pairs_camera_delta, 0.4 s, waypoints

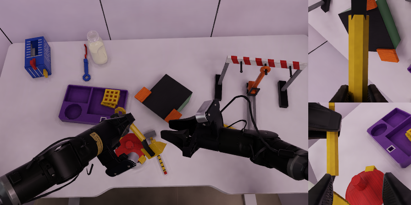R 40 67 663, -89 -12 44, 45 -45 77, 40. L -68 47 667, 45 -29 84, -70 47 54, 14. Camera 850, -3 -44 -90

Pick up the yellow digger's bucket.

R: position x=-27 y=+8 z=-13 rotation rx=-1.8 ry=-3.6 rz=-6.4 grip=+1 | L: position x=+0 y=-1 z=-4 rotation rx=+1.4 ry=-0.3 rz=+1.3 grip=-14
